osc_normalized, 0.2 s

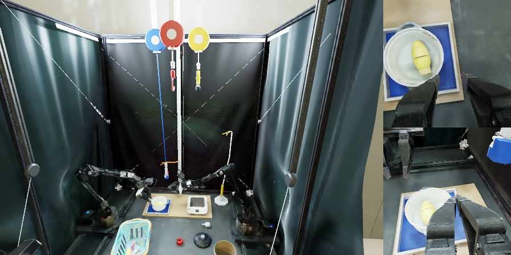R 246 83 163, 13 97 -21, 99 -13 1, 0. L 139 211 131, -3 -58 -81, -100 4 1, 29. Camera -999 -168 1026, 96 6 -28, 6 -100 1

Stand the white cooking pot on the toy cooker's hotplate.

[0.000, 0.000, 0.000, 0.000, 0.000, 0.000, 1.00, -0.011, -0.012, -0.032, 0.034, 0.005, -0.004, 0.08]
